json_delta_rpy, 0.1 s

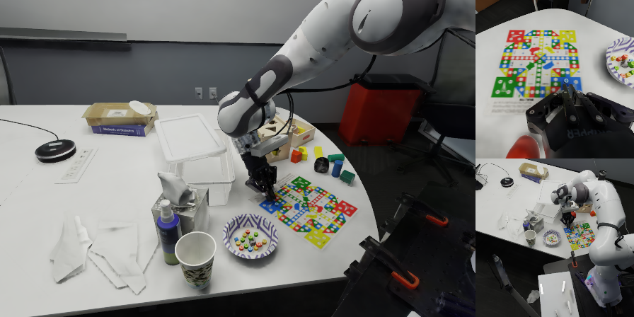R 526 -11 23, -61 -1 -79, -1 100 0, 11. Camera 167 515 590, 58 -59 -56, -70 -72 4

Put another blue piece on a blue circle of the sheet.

{"arm": {"position": {"x": 0.6, "y": 0.8, "z": -0.6}, "rotation": {"roll": 0.1, "pitch": 0.0, "yaw": 0.1}, "grip": 0.00}}
